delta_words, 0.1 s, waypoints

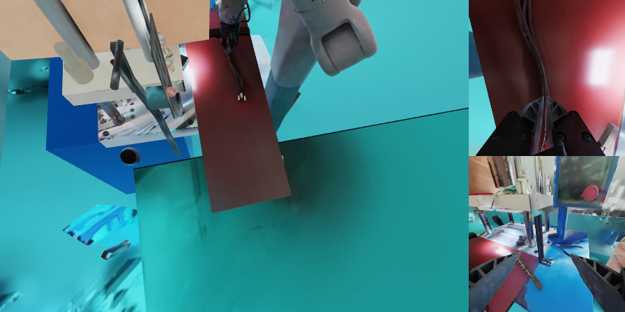R -72 648 986, -79 29 -54, -55 3 83, 82. L 23 778 695, 0 100 -1, -99 0 -14, 4. Camera 863, 6 94 33, 100 -6 0

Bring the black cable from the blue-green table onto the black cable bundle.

L right 1 away 2 tipaway 0 close 4
